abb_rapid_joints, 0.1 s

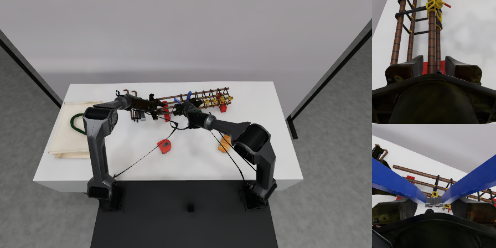R joints 42 113 -74 -69 28 -106, 417 -4 220, 77 18 -61, 36 -91 19, 51. L joints -8 129 -80 -67 39 -51, 462 115 112, 31 -66 -68, -95 -19 -25, 35. Camera -161 3 1003, 51 -1 -86, -1 -100 1
T_ROB_R: MoveAbsJ [42.3,113.2,-74.0,-68.8,28.1,-105.9], vmax, fine, tool0;
T_ROB_R: g_MoveTo 51.3;
T_ROB_L: MoveAbsJ [-7.9,129.3,-79.8,-67.3,39.2,-50.6], vmax, fine, tool0;
T_ROB_L: g_MoveTo 35.1;

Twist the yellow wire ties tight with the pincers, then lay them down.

T_ROB_R: MoveAbsJ [41.7,114.6,-74.7,-70.0,27.3,-104.5], vmax, fine, tool0;
T_ROB_R: g_MoveTo 47.4;
T_ROB_L: MoveAbsJ [-7.6,130.5,-80.7,-67.9,38.9,-49.2], vmax, fine, tool0;
T_ROB_L: g_MoveTo 36.2;
